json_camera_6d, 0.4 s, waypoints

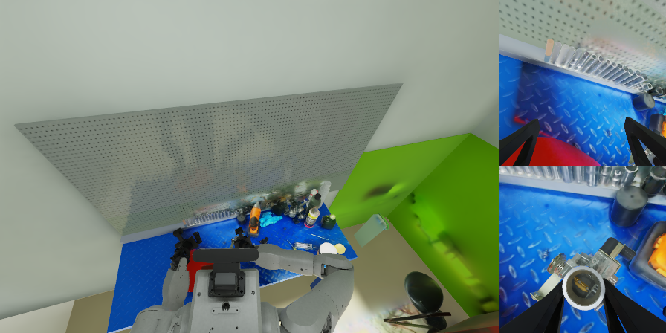R -67 466 1242, -34 4 94, 89 -30 33, 39. L -337 409 1136, -4 -15 99, 86 -50 -4, 89. Camera 1318, 2 -70 -72
{"right": {"position": [-0.067, 0.466, 1.242], "rotation": [-0.293, -0.954, -0.064, 0.895, -0.298, 0.333], "gripper": 0.039}, "left": {"position": [-0.337, 0.409, 1.136], "rotation": [-0.504, -0.850, -0.152, 0.863, -0.504, -0.038], "gripper": 0.089}}

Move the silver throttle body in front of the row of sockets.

{"right": {"position": [-0.191, 0.424, 1.274], "rotation": [-0.458, -0.876, -0.149, 0.732, -0.467, 0.496], "gripper": 0.000}, "left": {"position": [-0.337, 0.411, 1.138], "rotation": [-0.504, -0.850, -0.152, 0.863, -0.504, -0.038], "gripper": 0.089}}
